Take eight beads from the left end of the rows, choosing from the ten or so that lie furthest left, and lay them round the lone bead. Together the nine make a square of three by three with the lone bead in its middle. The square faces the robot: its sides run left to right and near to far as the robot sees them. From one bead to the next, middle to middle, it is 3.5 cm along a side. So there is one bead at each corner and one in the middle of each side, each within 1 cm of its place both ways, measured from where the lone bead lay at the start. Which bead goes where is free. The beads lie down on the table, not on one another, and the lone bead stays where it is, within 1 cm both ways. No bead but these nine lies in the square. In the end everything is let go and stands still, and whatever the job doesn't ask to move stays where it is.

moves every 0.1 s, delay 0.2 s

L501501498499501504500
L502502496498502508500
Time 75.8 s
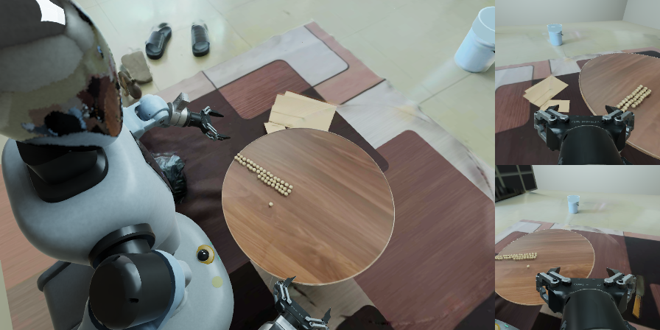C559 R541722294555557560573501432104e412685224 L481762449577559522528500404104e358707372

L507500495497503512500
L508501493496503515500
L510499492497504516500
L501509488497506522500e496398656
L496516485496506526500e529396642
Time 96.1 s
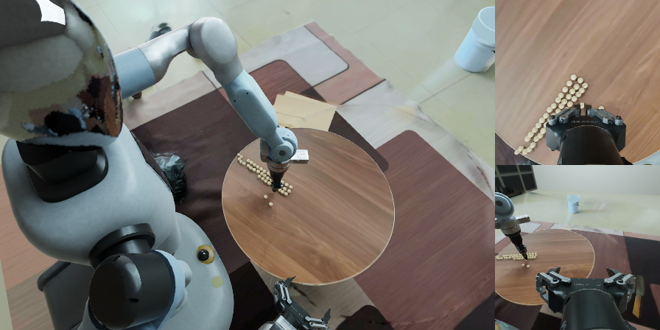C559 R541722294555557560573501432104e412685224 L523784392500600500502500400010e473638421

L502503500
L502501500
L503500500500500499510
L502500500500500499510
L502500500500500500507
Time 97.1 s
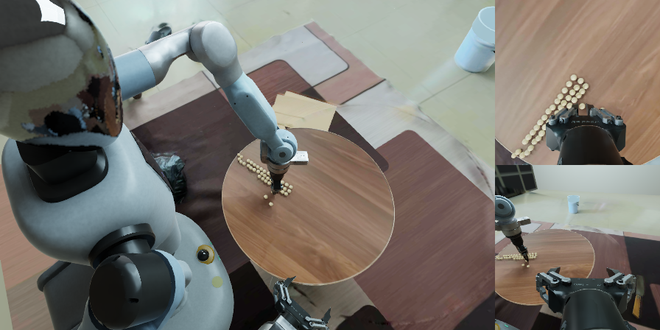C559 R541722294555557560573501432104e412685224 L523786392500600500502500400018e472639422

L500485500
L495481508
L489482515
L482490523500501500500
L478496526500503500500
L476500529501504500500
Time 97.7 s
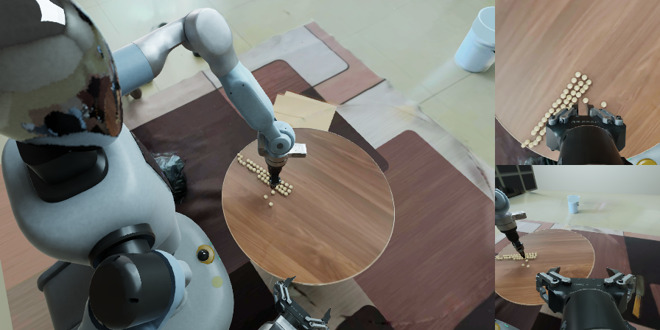C559 R541722294555557560573501432104e412685224 L519778397500600499501499400018e468634426

L477500528500504500500
L477500527500504500500
L477499529501505500500
L477499527500505500500e492484505
L477500528500504501500e495483503
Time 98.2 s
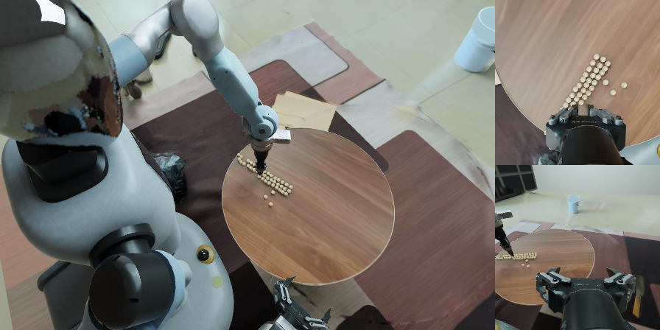C559 R541722294555557560573501432104e412685224 L508779411500600500492500400018e460629434

L478499530501505501500
L479499528501505500500
L481500523501505500500
L484501518500505500500e501489498
L488501515500504500500e506490494
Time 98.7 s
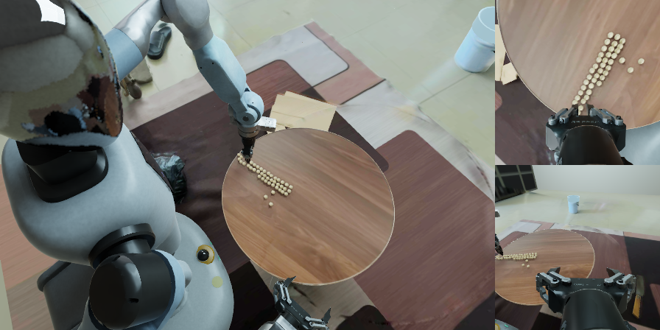C559 R541722294555557560573501432104e412685224 L497779424500600500483500401018e456624437

L489501516501505501500
L491502512501505500500
L494502511501505500500
L494502509500505500500e505496496
L496502509500505500500e506496494
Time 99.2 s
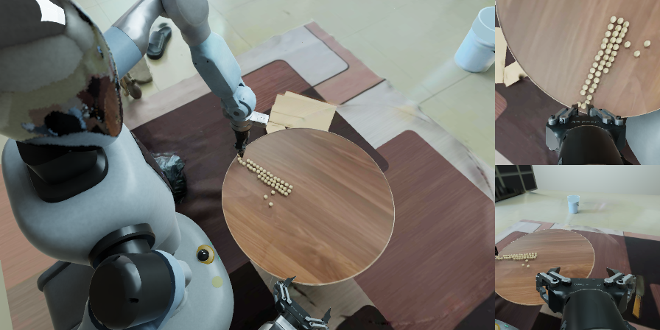C559 R541722294555557560573501432104e412685224 L492780429500600499474499404018e456621436

L495502509501504500500
L497502508501503500500
L496502507
L496503508
L496503505
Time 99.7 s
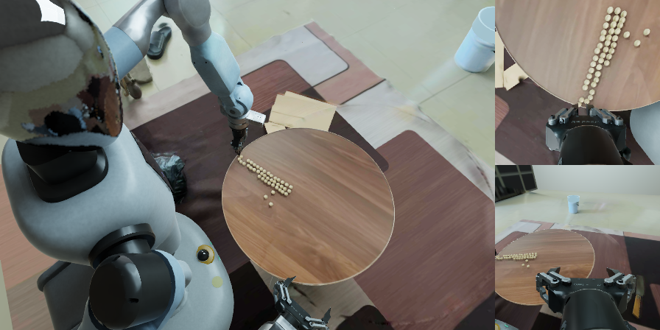C559 R541722294555557560573501432104e412685224 L491781432500600500467499405018e457621435

L497502503
L499501501
L499501502
L499501502
hold
hold
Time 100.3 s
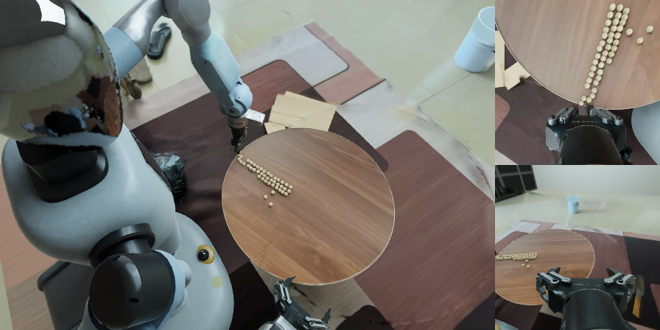C559 R541722294555557560573501432104e412685224 L490781433500600500467500405018e457621436

hold
L499503500
L499506500
L499507500
L501507500
L502507500
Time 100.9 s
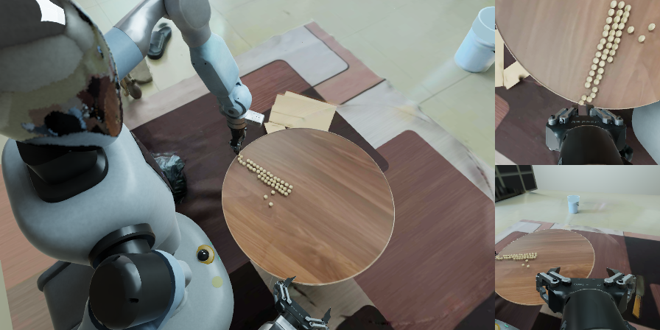C559 R541722294555557560573501432104e412685224 L489783433500600500468499405018e457623436

L502507499
L502504499
L502502498
L503500499500500499488
L502500498500500499488
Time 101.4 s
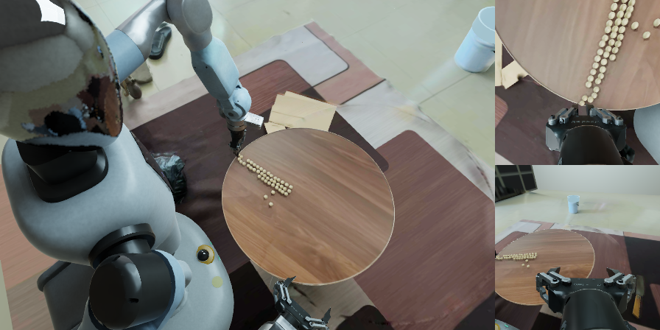C559 R541722294555557560573501432104e412685224 L489786433499600500468500405018e458625436

L502500498500500500493
L501500498
hold
hold
hold
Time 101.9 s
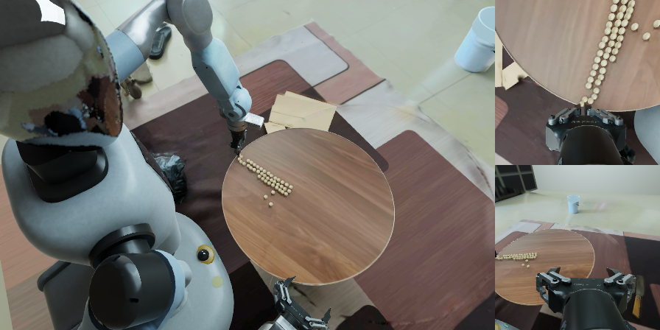C559 R541722294555557560573501432104e412685224 L490786433500600500468500405009e458624435

L500493500
L500486500
L504481493
L505481486
L509487475
L512493470
L512498466
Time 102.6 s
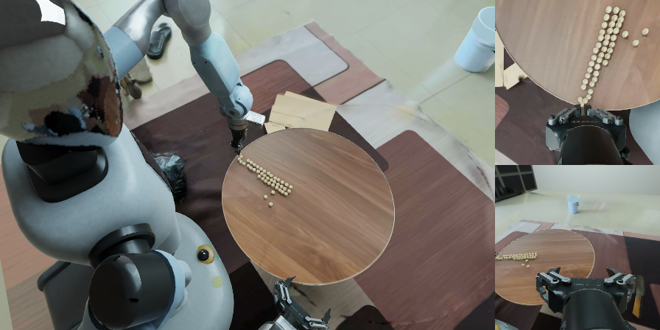C559 R541722294555557560573501432104e412685224 L491779428500600500468500405009e459620434

L511499467
L510500466
L510500467
L510500467
L510500467
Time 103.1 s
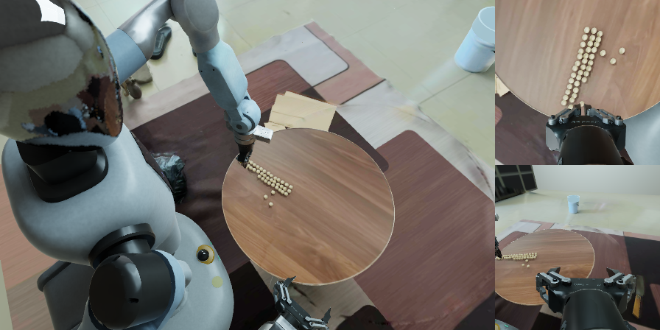C559 R541722294555557560573501432104e412685224 L498778411500600500468500405009e464621430

L510501466e507510495
L511501467e506512496
L510500467
L510500471
L509501476
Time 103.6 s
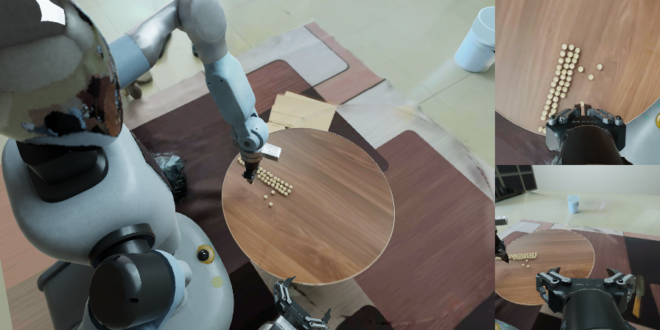C559 R541722294555557560573501432104e412685224 L503778395500600500468500405009e469625426

L507502480e504511497
L506503485e501513500
L505505487
L504507491
L503508493
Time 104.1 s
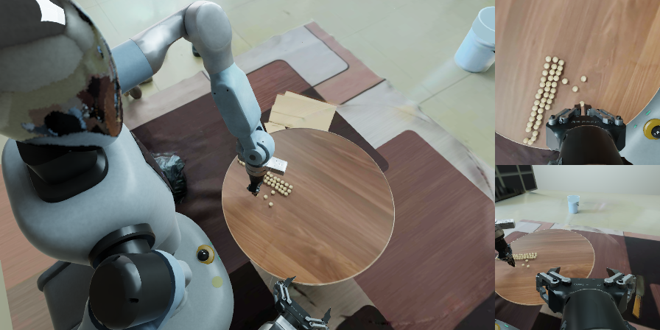C559 R541722294555557560573501432104e412685224 L506780385500600500468500405009e472629423

L501508497
L502507499e497510503
L502507500e496511505
L500507500
L500507501
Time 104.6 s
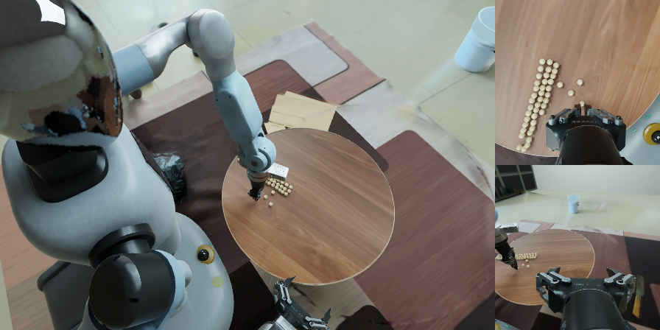C559 R541722294555557560573501432104e412685224 L507783383500600500468500405009e473633422

L501506502
L501504501
L501503501
L501502501500500499511
L501501501500500499511
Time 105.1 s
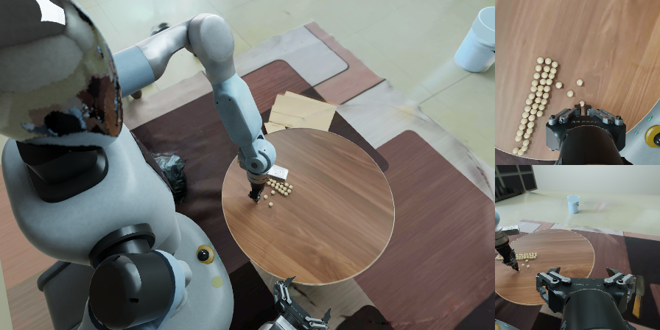C559 R541722294555557560573501432104e412685224 L507786383499600500468499405009e472636422

L499501501500500500508
L499501502
L499501502
hold
hold
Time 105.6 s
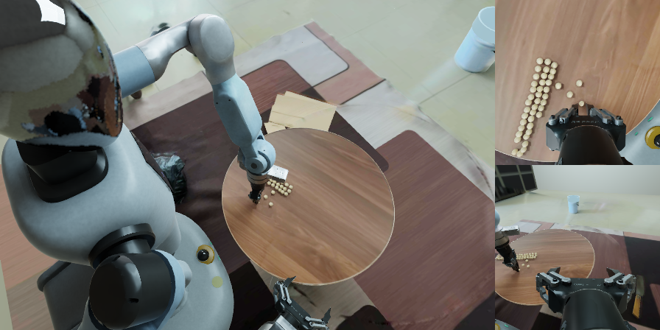C559 R541722294555557560573501432104e412685224 L507786383500600499468499405019e472636422

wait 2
L500493500
L500485500
L500480508
L499480515
L497487525501501500500
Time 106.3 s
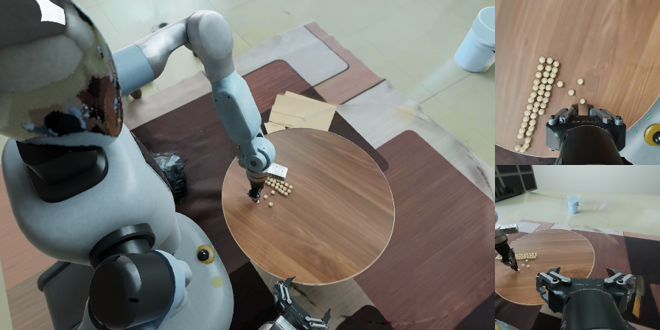C559 R541722294555557560573501432104e412685224 L507782384500600499468499405019e471633424

L494494531
L493497534500501500500
L494498534500502500500
L495498535
L495498535
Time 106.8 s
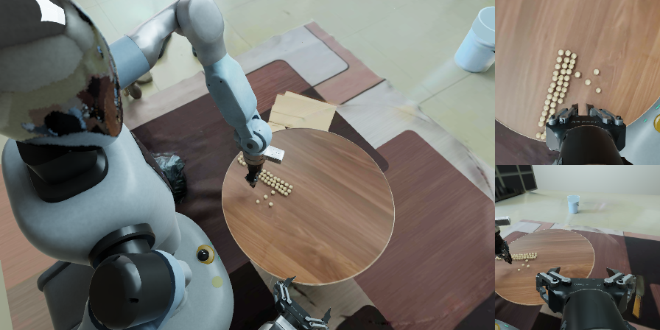C559 R541722294555557560573501432104e412685224 L504779399500600499465499406019e465627429

L495499534501501500500e497488501
L496499531e501488498
L498498528
L499499524501501500500
L500500519
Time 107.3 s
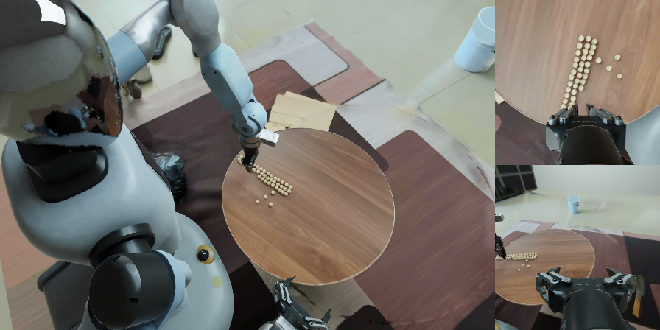C559 R541722294555557560573501432104e412685224 L501779414500600499464499407019e462624432

L500500516500501499500
L500500513e504495496
L500501511501501500500e507495493
L501500510
L501501508500502499500
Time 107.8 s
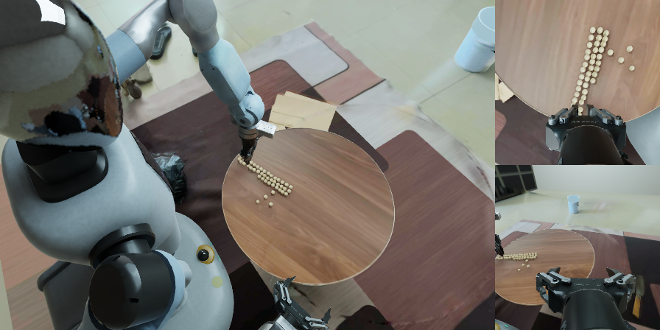C559 R541722294555557560573501432104e412685224 L499780421500600500462499408019e461623432

L501502507
L499502507500501500500
L499503506
L499503506
L500502504e503500497
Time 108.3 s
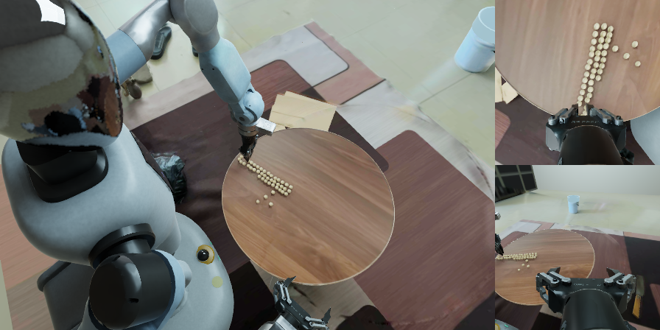C559 R541722294555557560573501432104e412685224 L499781425500600500459500409019e462623432

Le504499497
hold
L502498500
L502498500
L501499500
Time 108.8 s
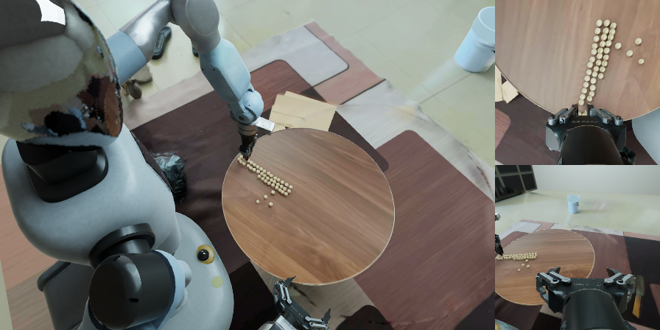C559 R541722294555557560573501432104e412685224 L499782426500600500460500409019e462623432

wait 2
L500503499
L501505499
L500508500
L499509500
L499509500
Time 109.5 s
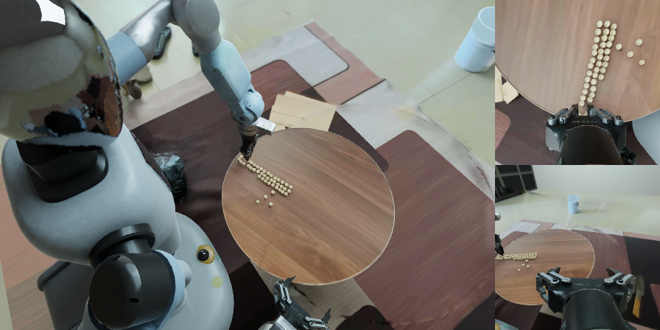C559 R541722294555557560573501432104e412685224 L499783426500600500460500409019e463624431

L500508500
L500506500
L500503499
L500502499500500500488
L500502499500500500488
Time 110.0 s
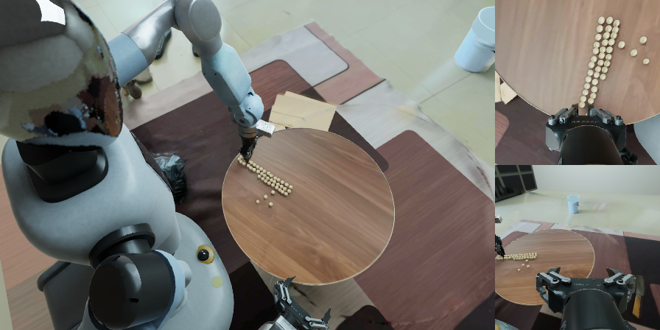C559 R541722294555557560573501432104e412685224 L499785426500600500460500408019e463627431

L500502499500500500492
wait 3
L500501499500500500504
hold
L499493499
L499486499
L505480493
